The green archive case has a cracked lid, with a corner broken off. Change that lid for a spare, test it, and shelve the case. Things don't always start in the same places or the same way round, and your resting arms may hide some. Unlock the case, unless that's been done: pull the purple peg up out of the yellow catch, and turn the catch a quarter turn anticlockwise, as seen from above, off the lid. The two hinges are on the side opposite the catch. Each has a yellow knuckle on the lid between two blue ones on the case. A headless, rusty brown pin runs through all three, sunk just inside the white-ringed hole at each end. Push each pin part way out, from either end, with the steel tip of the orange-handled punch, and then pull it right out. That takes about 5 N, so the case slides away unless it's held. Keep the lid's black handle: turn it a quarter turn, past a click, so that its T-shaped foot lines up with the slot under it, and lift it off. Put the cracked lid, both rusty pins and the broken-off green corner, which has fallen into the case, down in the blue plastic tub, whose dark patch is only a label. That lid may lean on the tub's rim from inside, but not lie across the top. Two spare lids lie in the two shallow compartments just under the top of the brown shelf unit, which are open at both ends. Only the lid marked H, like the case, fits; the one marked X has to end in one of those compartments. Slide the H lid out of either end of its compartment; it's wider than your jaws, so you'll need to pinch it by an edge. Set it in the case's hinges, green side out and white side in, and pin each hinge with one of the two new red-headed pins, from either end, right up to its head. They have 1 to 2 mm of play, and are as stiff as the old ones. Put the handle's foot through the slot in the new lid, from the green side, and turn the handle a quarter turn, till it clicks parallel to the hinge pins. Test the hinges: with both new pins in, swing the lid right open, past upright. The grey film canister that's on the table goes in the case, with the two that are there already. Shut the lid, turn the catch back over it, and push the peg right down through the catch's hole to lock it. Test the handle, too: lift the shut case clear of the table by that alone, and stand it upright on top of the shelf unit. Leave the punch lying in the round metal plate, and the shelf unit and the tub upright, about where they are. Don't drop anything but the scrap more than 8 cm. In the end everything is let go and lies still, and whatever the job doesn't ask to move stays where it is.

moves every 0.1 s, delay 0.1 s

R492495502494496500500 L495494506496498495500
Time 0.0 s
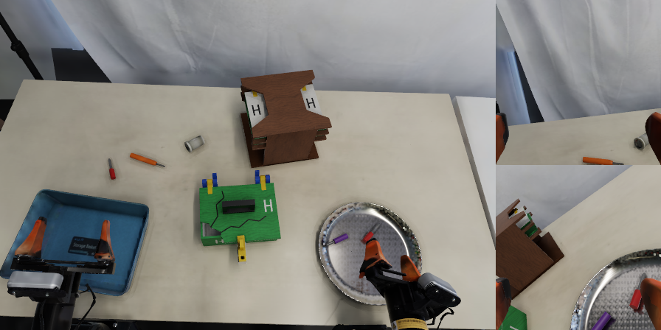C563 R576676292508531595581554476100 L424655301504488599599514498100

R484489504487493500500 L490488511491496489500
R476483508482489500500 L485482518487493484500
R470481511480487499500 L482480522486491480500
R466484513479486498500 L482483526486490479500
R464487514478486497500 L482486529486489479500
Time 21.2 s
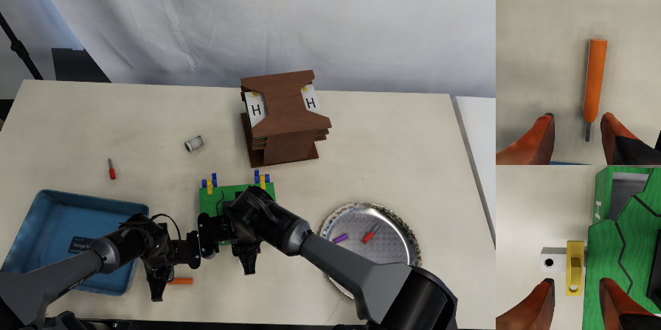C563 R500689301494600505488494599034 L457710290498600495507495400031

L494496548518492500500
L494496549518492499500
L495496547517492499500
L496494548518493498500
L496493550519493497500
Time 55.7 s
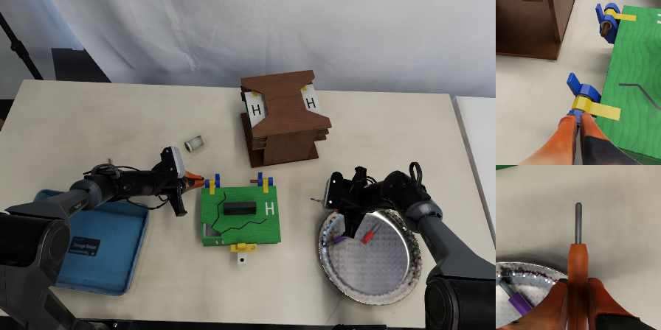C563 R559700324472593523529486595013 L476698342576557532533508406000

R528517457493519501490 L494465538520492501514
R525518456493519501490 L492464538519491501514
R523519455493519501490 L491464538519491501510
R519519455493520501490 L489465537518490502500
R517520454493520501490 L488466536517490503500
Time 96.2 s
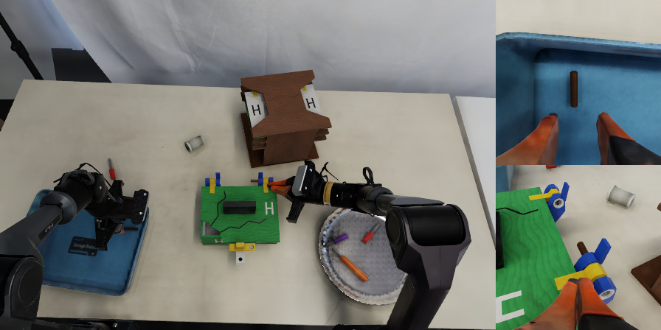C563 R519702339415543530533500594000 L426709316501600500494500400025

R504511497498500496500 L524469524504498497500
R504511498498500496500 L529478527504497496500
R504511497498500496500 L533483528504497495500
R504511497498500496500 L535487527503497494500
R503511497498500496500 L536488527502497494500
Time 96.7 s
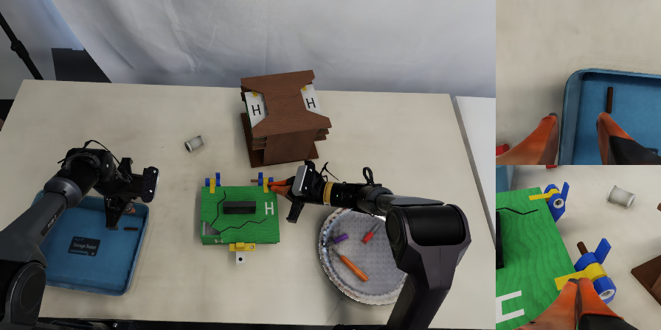C563 R519702339415543530533500594000 L436699326505600505495505400025

R503511497498500496500 L527491519501497495500
R504511498498500496500 L528491517501498495500
R504511498498501496500 L532490518501498495500
R504511498498501496500 L539488521502498494500
R504512497498500496500 L530490515501498495500
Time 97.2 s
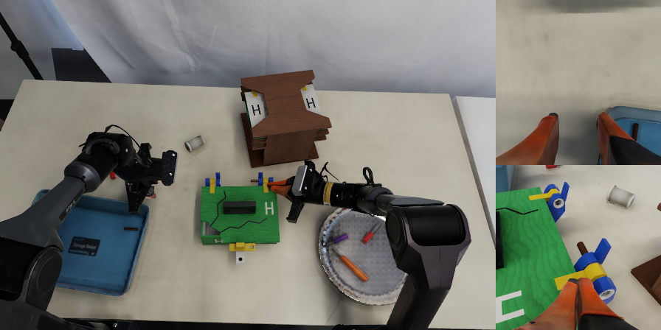C563 R519702339415543530533500594000 L448696335511599508497508400025

R504511497498500496500 L531490514501498495500
R504511498498500496500 L535490514501498494500
R504511498498500496500 L542489516501498493500
R504511498498501496500 L532490511501498494500
R504511497498500496500 L533490509500498494500
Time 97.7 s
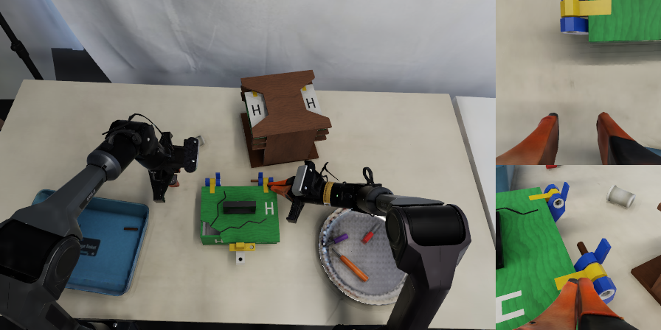C563 R519702339415543530533500594000 L462694341518598510499510401025

R504512497498500496500 L536490509500498494500
R504511498498501496500 L544489511500499493500
R504511497498500496500 L534490507500499495500
R504512497498500496500 L534492505499499495488
R504511498498500496500 L538495504498499494488
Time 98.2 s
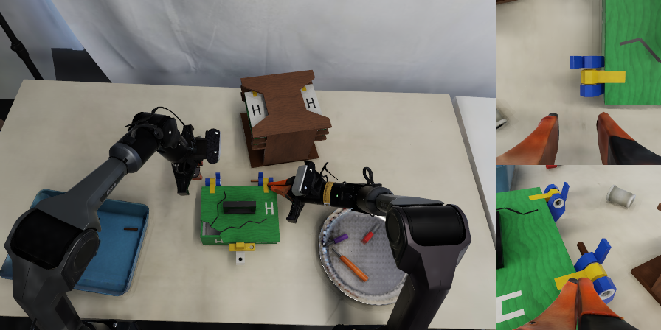C563 R519702339415543530533500594000 L475692344524597510500511401023

R504511497498500496500 L545496505498499493494
R504511497498500496500 L534495502498499495500
R504511497498500496500 L533499500497499496500
R503511497498500496500 L534502500497499496500
R503511497498500496500 L537505500496499495500
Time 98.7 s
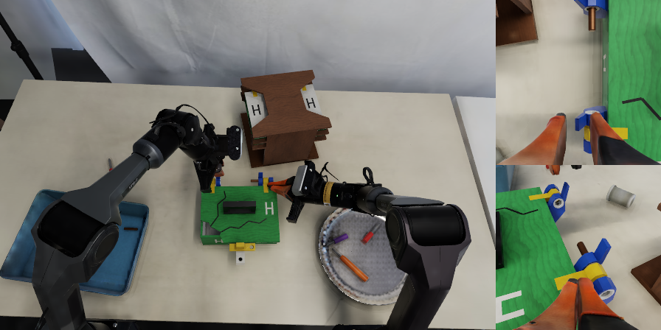C563 R519702339415543530533500594000 L488693345529595508500508400014

R504511497498500496500 L534504498496499496500
R504511498498501496500 L529502498497499496500
R504511498498501496500 L523500497497499497500
R504512497498500496500 L520499498498499497500
R504511497498500496500 L517498498498499497500
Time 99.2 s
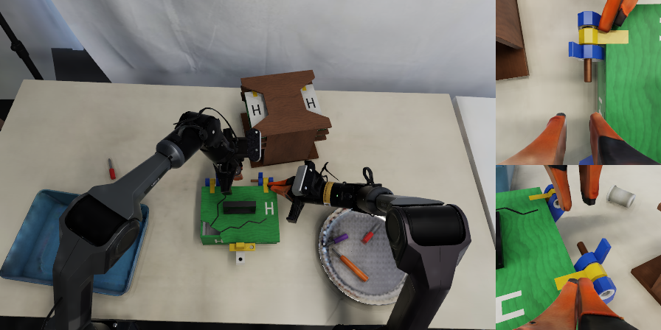C563 R519702339415543530533500594000 L500697345532595503501503400014

R504511498498501496500 L515497498
R504512497498501496500 L514497498
R504511497498500496500 L513497498
R504511497498500496500 L513497498499500498500
R504511498498501496500 L512496498
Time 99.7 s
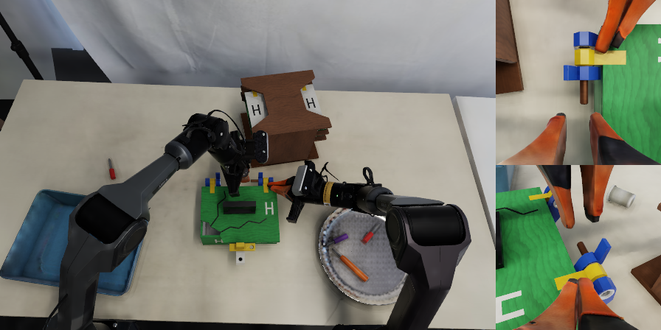C563 R519702339415543530533500594000 L504699344533594502501502400014

R504511498498500496500 L509495498
R504511497498500496500 L506494498
R504511498498501496500 L505493499
R504511497498500496500 L504493499
R504511497498500496500 L504493499
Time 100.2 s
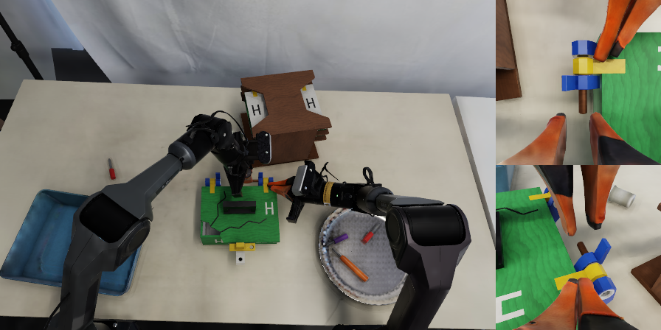C563 R519702339415543530533500594000 L505699344534594502501501400014

R504511498498501496500 L504495499
R504511497498500496500 L503496499
R504511497498500496500 L502497500
R504511498498501496500
R504511497498500496500
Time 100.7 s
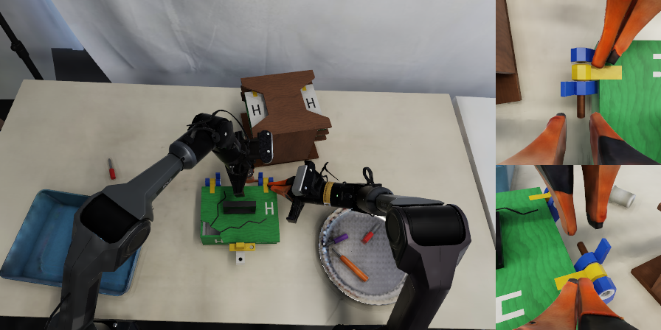C563 R519702339415543530533500594000 L506698344535594501501501400014

R504511497498500496500
R504511498498501496500
R504511497498500496500
R504512497498500496500
R504511497498500496500
R504511497498500496500 L501503500
R504511498498500496500 L502506500
R504512497498500496500 L502510499
R503511497498500496500 L502513499
R503511497498500496500 L502513500
R504511497498500496500 L501513500
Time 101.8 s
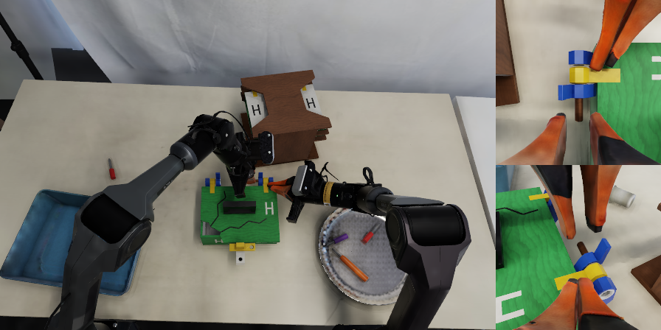C563 R519702339415543530533500594000 L507699343535594501501501400014

R504511498498501496500 L501514500
R504511498498501496500 L501513500
R504511497498500496500 L501513501
R504512497498500496500 L501513500
R504511498498500496500 L500511500
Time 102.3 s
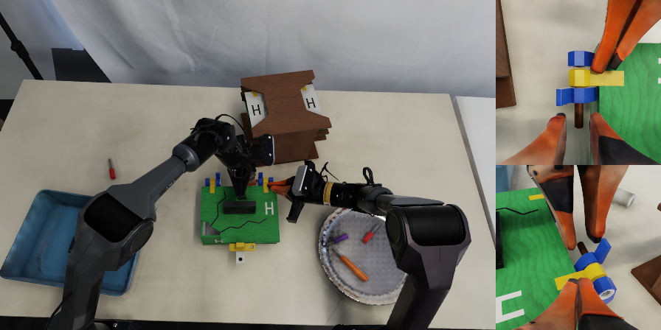C563 R519702339415543530533500594000 L507702343535594501502500400014

R504511497498500496500 L500509500
R504511497498500496500 L499507500
R504511497498500496500 L499506500
R504511497498500496500 L499506500
R504511497498500496500 L500506501
R503512497498500496500 L500505501
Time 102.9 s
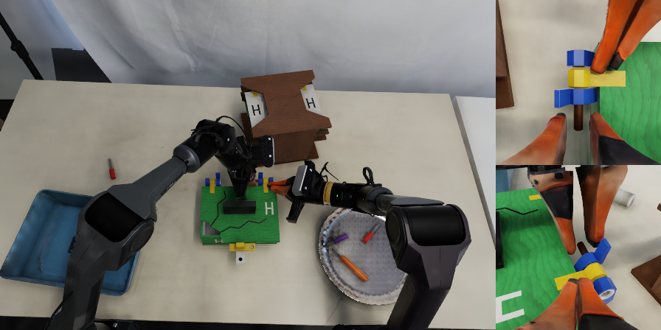C563 R519702339415543530533500594000 L507703343535594501502500400014

R503511497498500496500 L500504500
R504511497498500496500 L500502500
R504511498498500496500
R504511498498500496500
R504511497498500496500
R504511497498500496500
R504511497498500496500
R504511497498500496500
R503511497498500496500
R503511497498500496500
R504511497498500496500
R504511497498500496500
R504511498498501496500
R504511498498500496500 L500501500
R504512497498500496500 L501502501
R504511498498501496500 L501502501
R504511497498500496500
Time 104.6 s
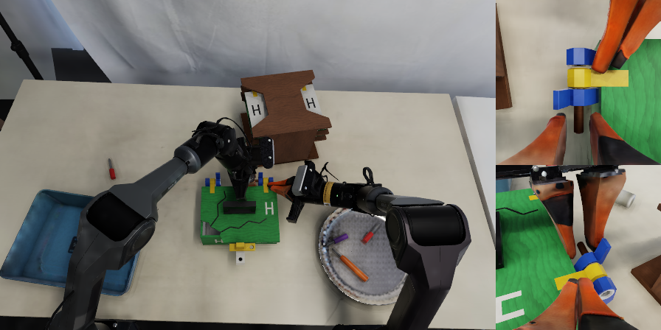C563 R519702339415543530533500594000 L507705343534594501501500400014

R504511497498500496500
R504511497498500496500
R504511498498500496500
R504511498498500496500
R504511497498500496500 L500499500500500500486
R504511497498500496500 L500500500499500500486
R503511497498500496500 L500499500500500500494
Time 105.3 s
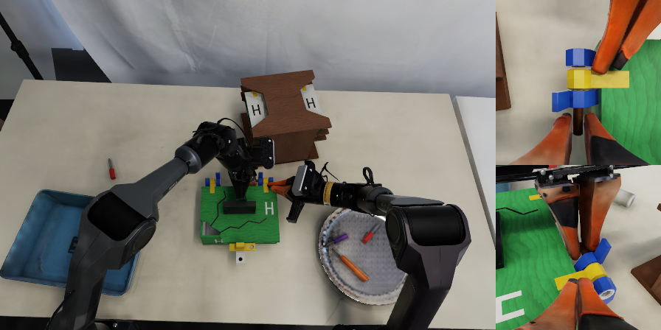C563 R519702339415543530533500594000 L508705343534594501501500400006

R503511497498500496500 L500500500500500500495
R504511497498500496500 L500500500500500500495
R504511497498501496500
R504511497498501496500
R504511497498500496500 L497500500
R504512497498500496500 L494500500
R504512498498501496500 L491500500
R504511497498500496500 L490500499
R504511497498500496500 L487500498
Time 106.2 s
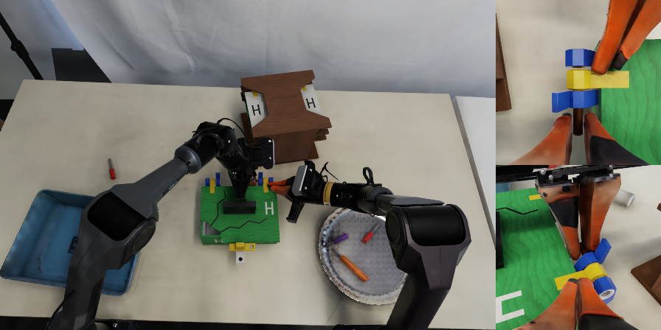C563 R519702339415543530533500594000 L508705343535594501501501400006

R504511498498500496500 L484500498
R504511498498501496500 L481499498
R504511497498501496500 L478498499
R504511497498500496500 L478493499
R504512497498500496500 L480487499
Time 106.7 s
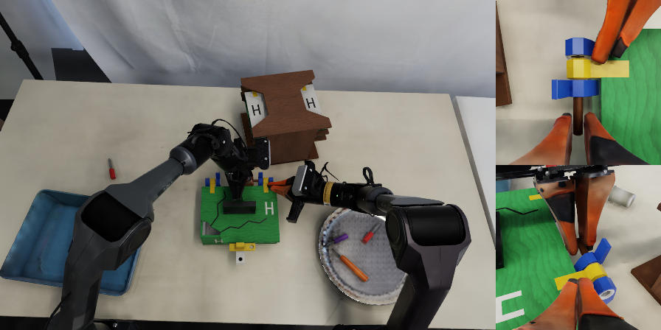C563 R519702339415543530533500594000 L506705343536593501501501400006

R504511497498501496500 L483481500
R504511497498500496500 L487476500
R504512497498500496500 L491481499
R504511498498500496500 L493488499
R504511497498500496500 L493493499
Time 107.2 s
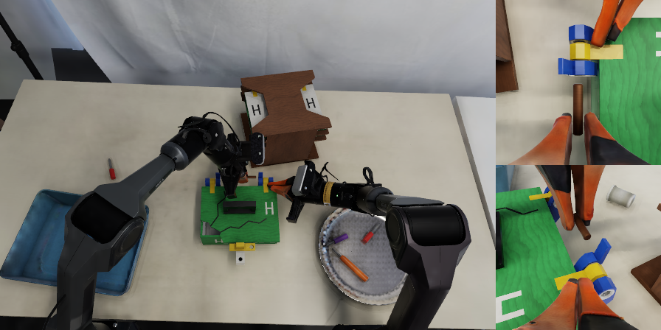C563 R519702339415543530533500594000 L502700343536593500500500400006

R504511497498500496500 L493495500
R504511497498500496500 L493495500
R503511497498500496500 L494495500
R504512497498500496500 L495496500
R504511497498500496500 L497497500
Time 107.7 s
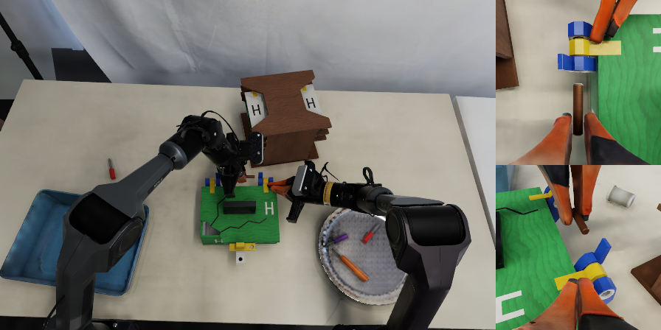C563 R519702339415543530533500594000 L501699343535594500500500400006

R504511497498500496500 L498498500
R504511497498500496500
R504511497498500496500
R504511497498500496500
R503511497498500496500
R503511497498500496500
R504511497498500496500
R502505498498500498500 L488492500502499501494
R501499498499500499500 L476483501505499501494
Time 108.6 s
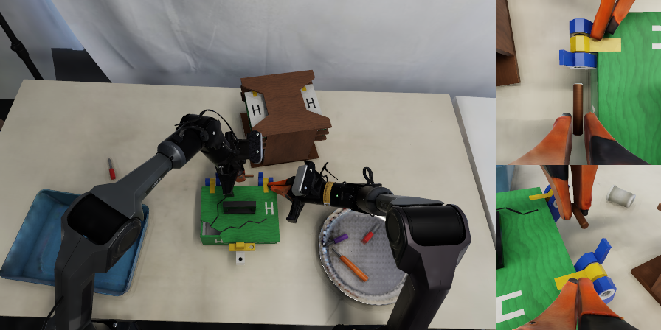C563 R519702339415543530533500594000 L500698343535594501501501400006

R499495498500500500500 L469479502506499502494
R498491499501499501500 L464479501507500502494
R497487499501499502500 L463481499507501503494
R496483499502499503500 L461481497508501503494
R497484499502499503500 L473487499506501503494
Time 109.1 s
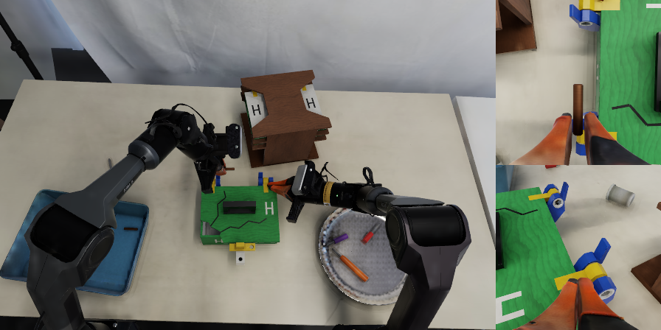C563 R519702339415543530534501594000 L487688344533594508503508400006

R497485499502498503500 L471496498505501504494
R496485499502498503500 L466503496503501505494
R496485499503498503500 L459507494503501506494
R497477499503498503500 L457511493502500507494
R498470498504498503500 L459514491501501508494
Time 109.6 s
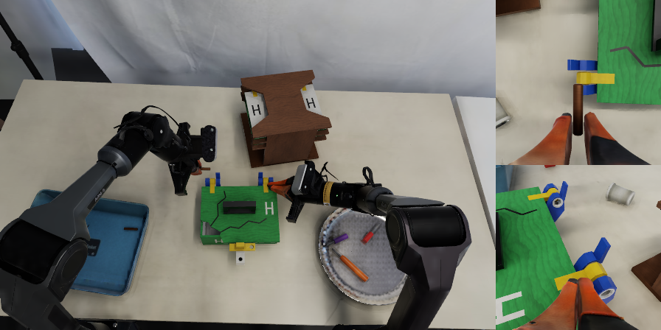C563 R519702339415544530534501594000 L473686342527595513502513401006

R498465499504499503500 L460517489499501508494
R497469500504500504500 L470514492499501506494
R502464497506501504500 L471514490499502505494
R506457494508502504500 L469515487499502506494
R510450492510503504500 L464517484499502507494
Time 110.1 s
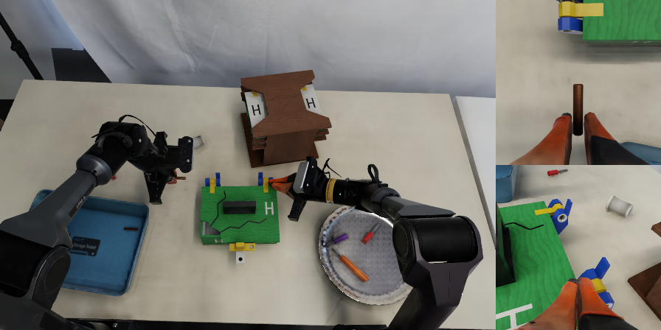C563 R519694337415543531533497594000 L458691338519598511501511401006

R508458494508503504500 L471514488499502505494
R509459491509503503500 L472514486499502505494
R511456487511504503500 L471514483498502505494
R514451483513505503500 L467516479497503506494
R510458486511504503500 L474514483498503505494
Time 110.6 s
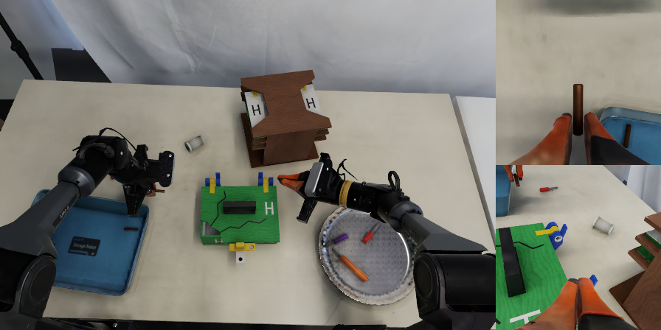C563 R524680334418540541539487591000 L445695331512599508500508400006

R510459484512504503536 L474514481497503505494
R511459481514505502536 L473514478497503505494
R513455477516506502525 L470516473496503506494
R510462482513505503507 L476514479497503505494
R510463479514505503500 L480516482497503504494
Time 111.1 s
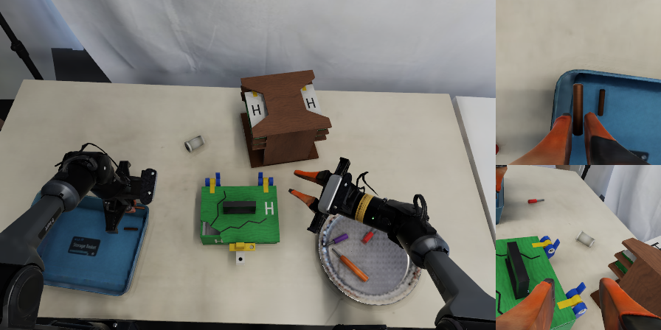C563 R529667326422534552545473585034 L433700322505600503498503400006

R511463475516506502500 L482519482498503503494
R511462472517507501500 L483521482498503503494
R513461484519509500500 L488528487498503502494
R514460496521512500500 L494534494499503502494
R517459512521514499500 L498536498
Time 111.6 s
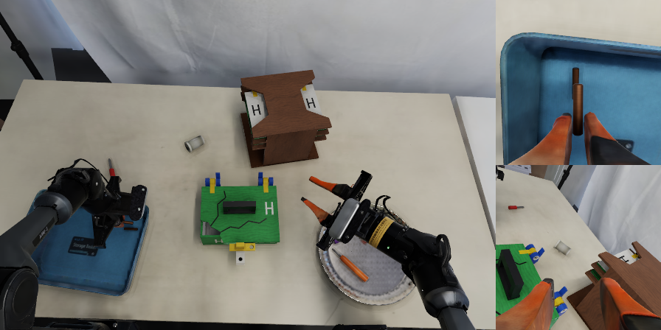C563 R534656318429525565551455573035 L426707316501600500496500400006

R519459522520515498500 L499536499
R514466519515511499500 L500527498
R514463520515512499500 L500517498
R516459522516513498500 L500511497
R513462518515511499500 L500508496
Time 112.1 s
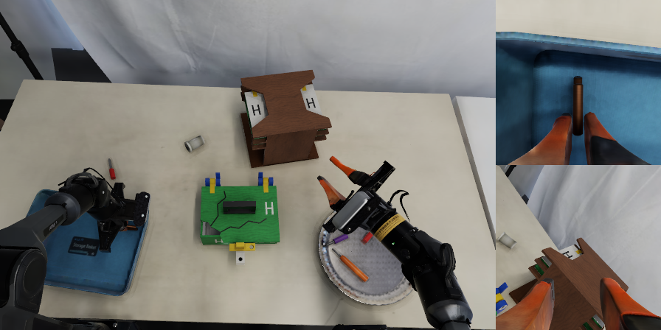C563 R542648326445516582560440552035 L426715316500600501496501400006

R517462519514513498500 L501508496498502500520
R520462521512516498500 L501508496498502500520
R516466516510513498500 L501508496498502500515
R519469516507515498500 L500506496
R521471516505517497500 L500504498
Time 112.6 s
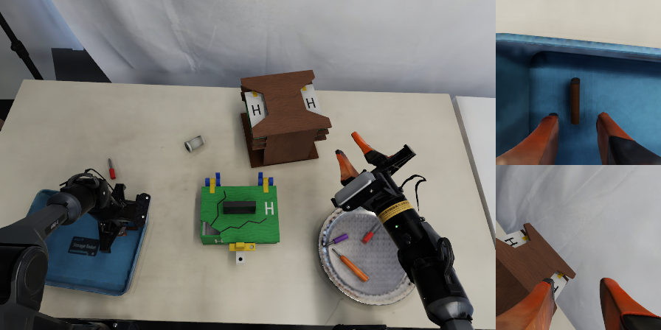C563 R551640334465511593564430532035 L426717316500600500495500400025

R520478515499517495500
R517485512493516494500
R510495505487513495500
R505500499484511495500
R496504492482507496500
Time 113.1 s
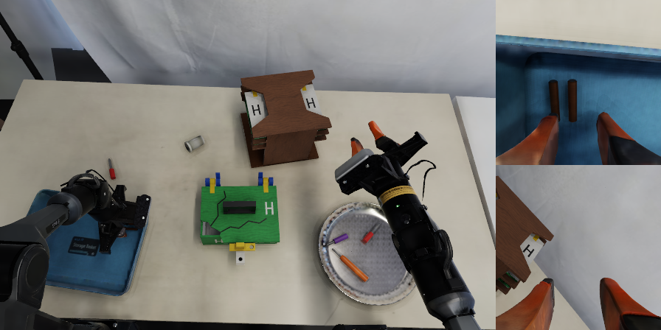C563 R558639339489526596561426527035 L426717316500600500495500400025

R490507487481503496500
R479509481481496498500
R472509477481491499500
R466506474483487501500
R463503473485485502500
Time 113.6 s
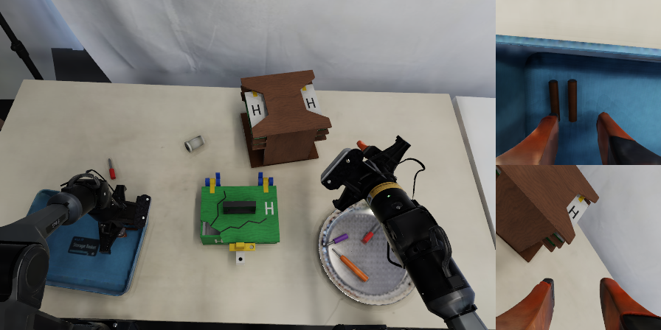C563 R553648332492556582556434550035 L426717316500600500495500400025

R471497481491488503500
R471495481493487503500
R468493479493485503500
R472491483495487504500
R471490480495486504500
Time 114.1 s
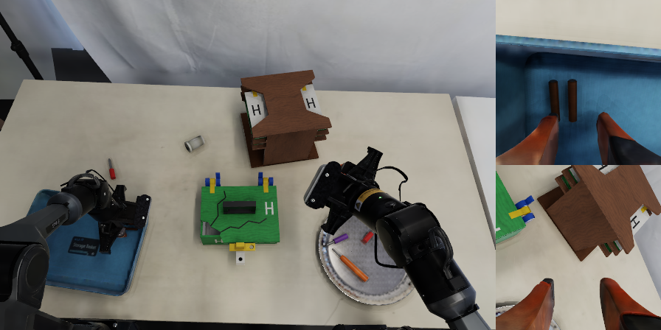C563 R542653321479572566544447572035 L426717316500600500495500400025

R468490477495484505500
R472489481496487505500
R471487479496485505500
R470486476496484506500
R474485480498486506500
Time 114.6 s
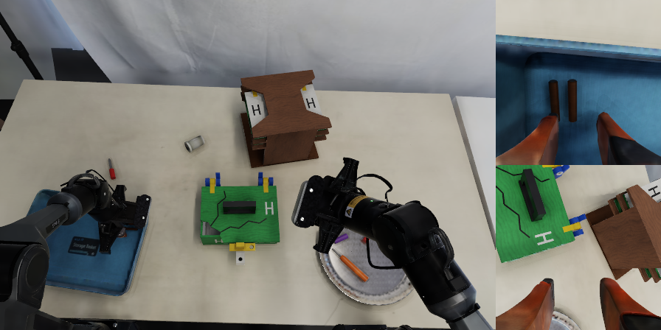C563 R532654312466580550529458586035 L426717316500600500495500400025

R471489484496486505500
R467492489495485505500
R465501502493488503500
R465508514493491501500
R467513524493494500500
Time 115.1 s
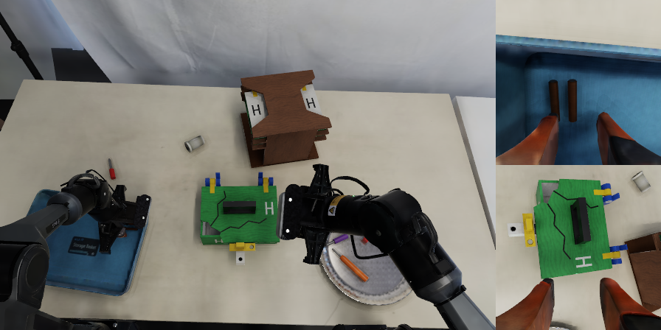C563 R521656306457585531511471595035 L426717316500600500495500400025

R476506520497497501500
R478508519497498501500
R476511520496498501500
R473517523495498500500
R477512519497498501500
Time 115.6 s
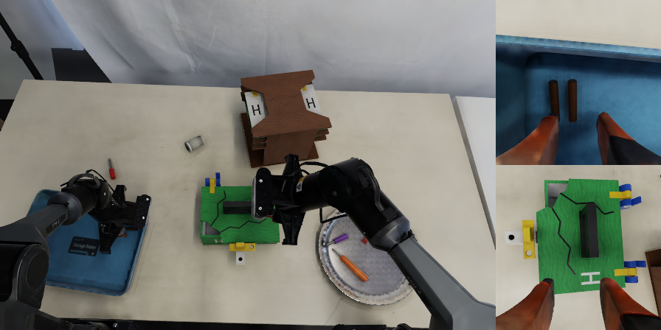C563 R513666313461590517505484599035 L426717316500600500494500400025

R477514518497498501500
R476517518497498501500
R476519518496498500500
R478516516497499501500
R481511514499499501500
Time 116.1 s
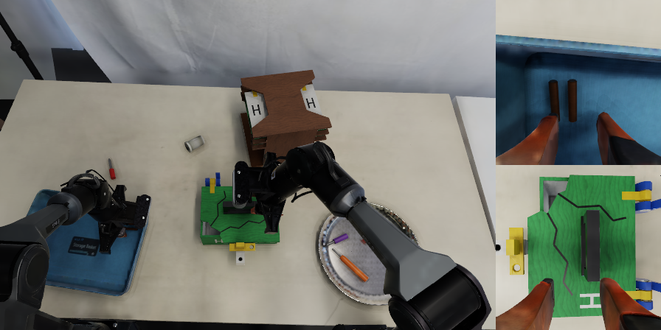C563 R507679319466594505501495600035 L426717316500600500494500400025

R483507512500500502500
R485503511501500503500
R487501510501500503500
R487499509502500503500
R488497509502500504500
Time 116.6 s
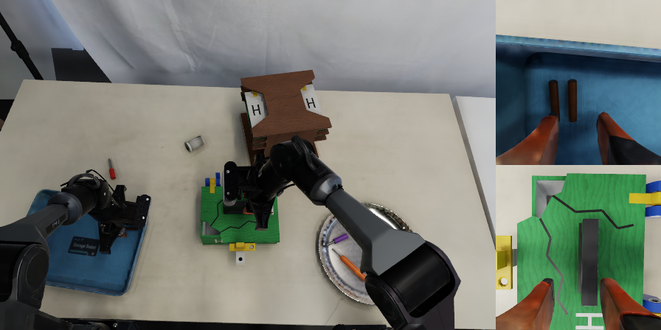C563 R503686321468595499499501600035 L426717316500600500494500400025

R488497509502500504500
R488496509502500504500
R488496509502500503500
R490494508503501504500
R491492507503501504500
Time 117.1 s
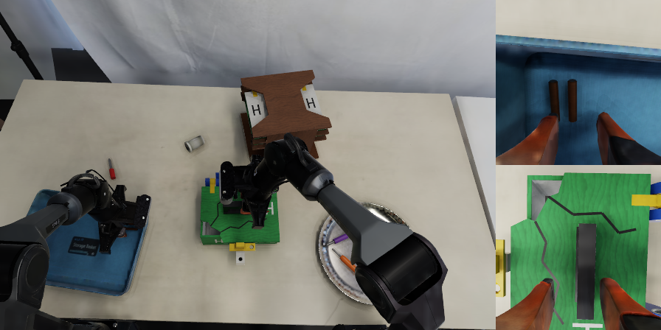C563 R502689322469595496497503600035 L426717316500600500494500400025

R492490506504501504500
R492490507504501504500
R492490507504501504500
R492490507504501504500
R493491506503501504500
R495492504502501503500
R496494503502501502500
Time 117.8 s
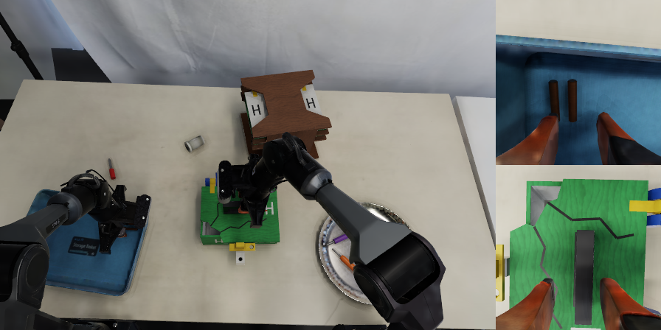C563 R500688322468595497497503600035 L426717316500600500494500400025

R498496503
R499497502
hold
hold
hold
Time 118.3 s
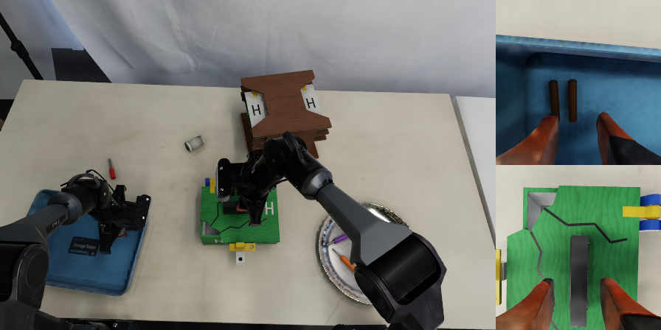C563 R500687323467594498498501600035 L426717316500600500494500400025

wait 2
R499505500
R498509500
R498514500
R498519499
R499522498
R499524497
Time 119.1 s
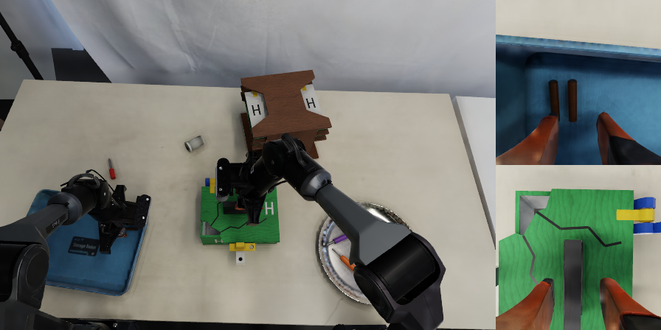C563 R498689324466594501499499600035 L426717316500600500494500400025

R500522497
R500521497
R501516497
R502512497
R502510496498500500494
